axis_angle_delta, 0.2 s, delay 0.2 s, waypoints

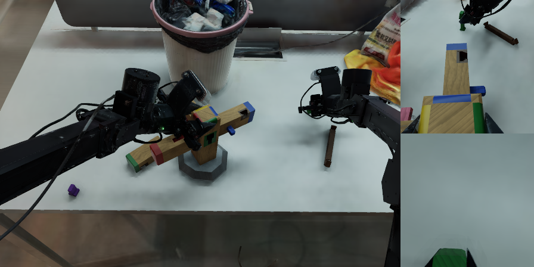R 618 -302 40, 68 18 -71, 25 -97 -1, 18. L 421 18 190, 48 -73 -48, -83 -55 0, 48. Camera -2 12 716, 58 2 -81, 6 -100 2

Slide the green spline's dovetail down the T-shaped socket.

right position: -5.2 2.7 3.0; rotation: -0.39 -0.72 0.57 12.8; gripper: 0.5
left position: 0.2 0.0 -0.2; rotation: 0.05 0.01 -1.00 9.7; gripper: 3.4
